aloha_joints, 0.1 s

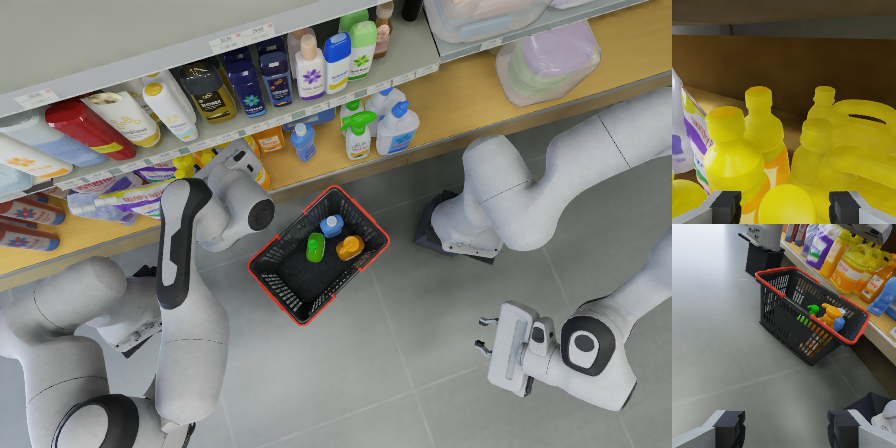R joints 44 -46 94 -154 12 120 139, -297 -390 165, 47 57 -67, 88 -36 31, 45. L joints 80 -65 -96 -153 -10 144 -47, 288 167 212, 75 45 -49, 51 -86 -1, 50. Camera -106 -70 1062, 18 -5 -98, -25 -97 0
[1.393, -1.137, -1.676, -2.670, -0.178, 2.508, -0.822, 0.64, 0.764, -0.807, 1.637, -2.686, 0.202, 2.093, 2.419, 0.58]

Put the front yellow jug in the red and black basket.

[1.398, -1.134, -1.682, -2.676, -0.183, 2.529, -0.823, 0.11, 0.764, -0.807, 1.637, -2.686, 0.202, 2.093, 2.419, 0.58]
